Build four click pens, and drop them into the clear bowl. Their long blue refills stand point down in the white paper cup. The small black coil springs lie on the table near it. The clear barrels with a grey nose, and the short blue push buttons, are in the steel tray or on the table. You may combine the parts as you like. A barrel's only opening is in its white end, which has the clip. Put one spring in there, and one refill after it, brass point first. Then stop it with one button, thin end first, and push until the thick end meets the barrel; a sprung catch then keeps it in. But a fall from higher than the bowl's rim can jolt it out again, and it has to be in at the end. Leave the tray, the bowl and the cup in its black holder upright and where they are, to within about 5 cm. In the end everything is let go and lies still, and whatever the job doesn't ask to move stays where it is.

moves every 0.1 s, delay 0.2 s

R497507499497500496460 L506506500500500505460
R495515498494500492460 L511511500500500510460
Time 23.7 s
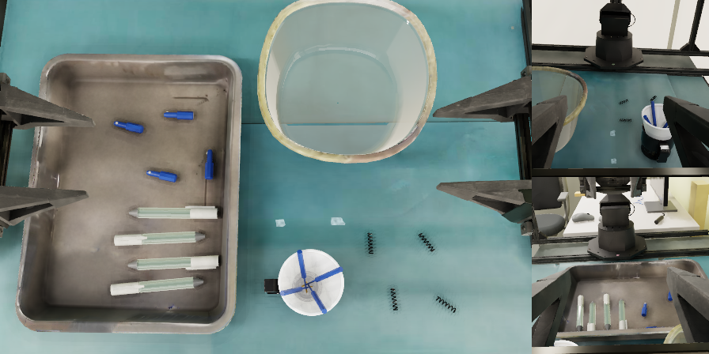C575 R540624293400499502502501600067 L459629292600505501501497400067

R492523496491499487468 L519516499500500517472
R489526493489498484487 L524516499500500520491
R489525491488499483500 L524519499500500521500
R490524491489499483500 L523519500500500521500
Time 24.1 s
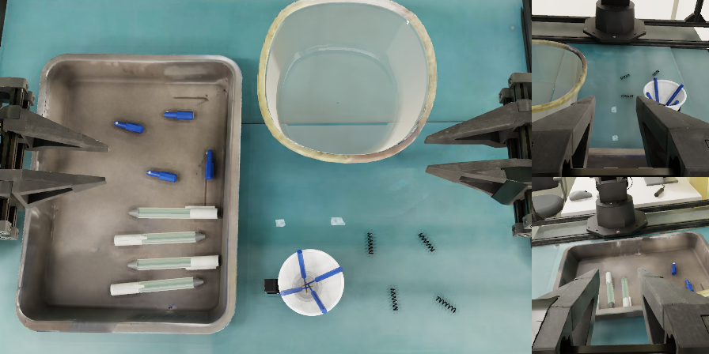C575 R538634294401517503505513599023 L465638292596528500501498400026

R492524491488500483500 L521521500500500521500
R493524490488501483500 L520521501500500521500
R495524491489502483500 L518522501500500521500
R496524490489502483500 L516522501500500521500
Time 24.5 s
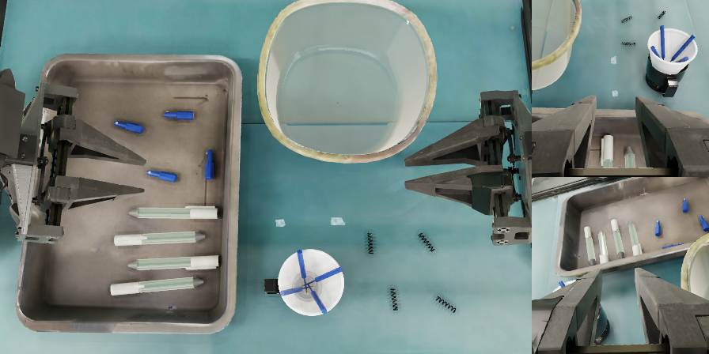C575 R536644292407537500510525596022 L470647292586552500501499400026

R498523491491503483500 L514521501500500521500
R499522491492503483500 L513521502500500521500
R501521491493502483500 L511521502500500521500
R502521491493503482500 L509521503500500521500
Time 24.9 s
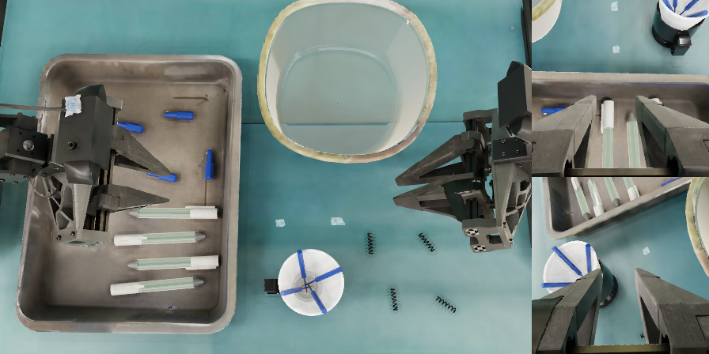C575 R537655290418557498523536590022 L474658292567574499500499400026

R504520491492505482500 L507521503500500521500
R505519491493505483500 L506520504500499521500
R507518492494505483500 L504520503500500521500
R508518492494506483500 L503520503501500521500
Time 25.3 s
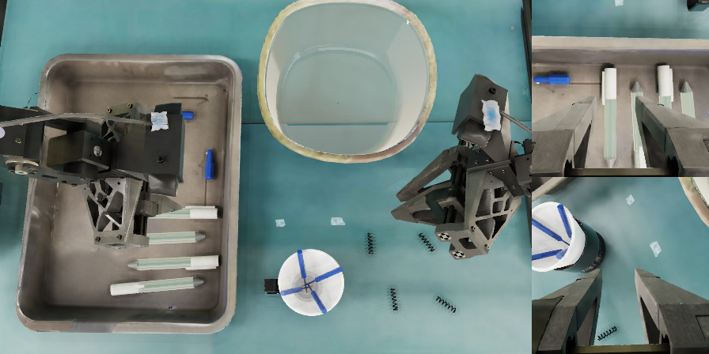C575 R540667288436577497541537583022 L475670292539592499499499400026

R509516492495507483500 L502519504501500520500
R510515492495507483500 L501518504501499520500
R512514492496507483500 L500521504500499519500
R512512493497507483500 L499525504500499517500
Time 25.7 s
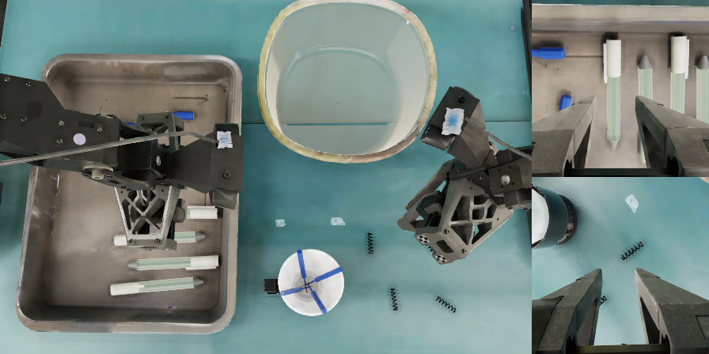C575 R544674287454589497556532576022 L475679293515599500498500400026

R513511493498508483500 L501523503500499510500
R514511493498508482500 L503519502500499503500
R515509494499508482500 L505507502
R516507495500508483500 L505498502
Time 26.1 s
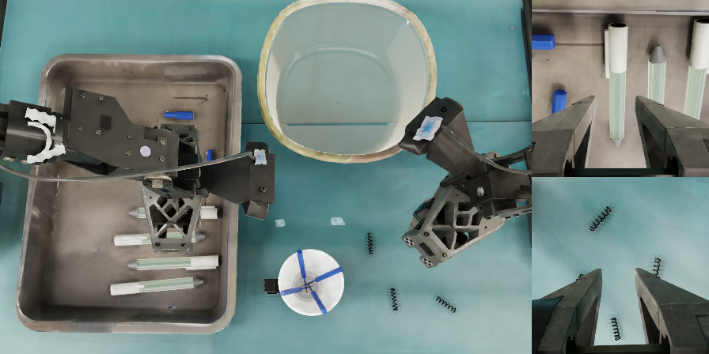C575 R550681286476597497572519567022 L473690293498600500499500400026

R513509495501507486500 L503495502
R509511495501504490500 L502494501
R505510496501503493500 L502494502
R503507497501502495500 L502494501
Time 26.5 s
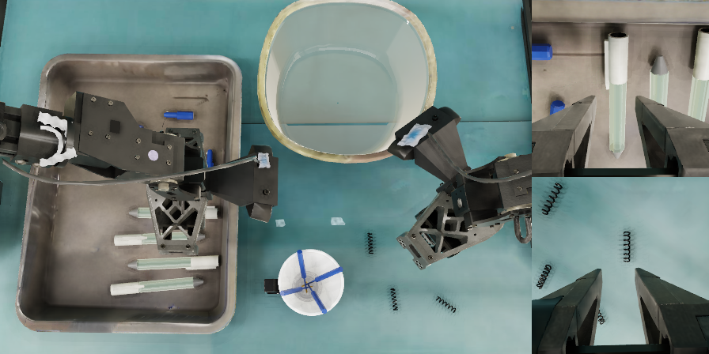C575 R556686285496600499581504558022 L474691294499600500499500400026

R500502497 L501495501
R498501497 L502495500
R497502497 L502495500
R497504497 L501497500
